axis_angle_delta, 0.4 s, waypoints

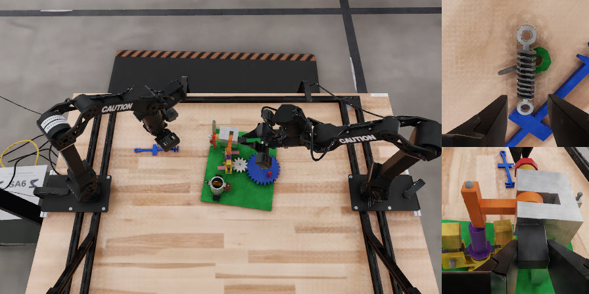R 141 -49 127, 19 85 -50, 98 -15 12, 19. L 195 241 41, 0 -1 -100, -77 -64 0, 25. Camera -306 25 1042, 42 0 -91, 0 -100 -1

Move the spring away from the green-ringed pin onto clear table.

right position: 0.0 0.0 0.0; gripper: 0.4
left position: 0.0 0.0 -2.6; gripper: 2.4
